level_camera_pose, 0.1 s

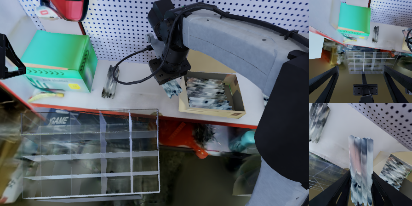R 42 434 353, -8 97 25, 90 -4 44, 42. L -287 239 210, -2 89 45, 100 -1 6, 98. Camera 550, 1 86 52, 100 -2 0
R510608338492597525590496544042 L428560303498589545600499506098

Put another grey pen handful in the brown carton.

R528607338487596525564489576035
